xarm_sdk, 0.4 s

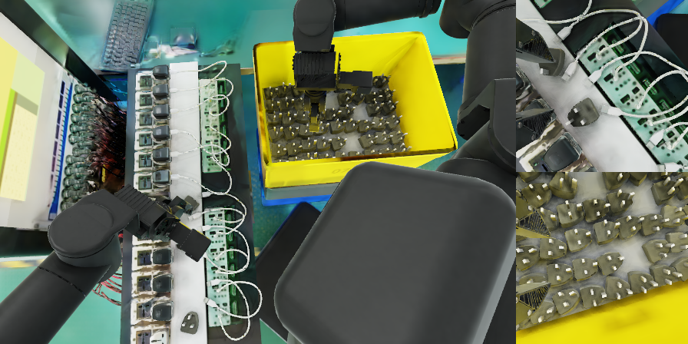R 262 -341 83, -19 -8 -98, -52 85 3, 54. L 354 130 113, 0 0 -100, -13 99 0, 57. Camera 164 40 817, 17 -20 -97, -76 -65 0
right.set_servo_cartesian([261.8, -340.8, 82.6, 178.5, -11.7, -148.4])
right.set_gripper_position(426)
left.set_servo_cartesian([354.5, 129.6, 113.3, -179.9, 0.1, -172.6])
left.set_gripper_position(452)

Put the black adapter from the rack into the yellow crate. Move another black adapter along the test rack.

right.set_servo_cartesian([302.5, -235.4, 159.7, 178.9, -12.1, -185.6])
right.set_gripper_position(435)
left.set_servo_cartesian([278.8, 220.4, 115.2, -179.8, -6.6, -161.2])
left.set_gripper_position(457)
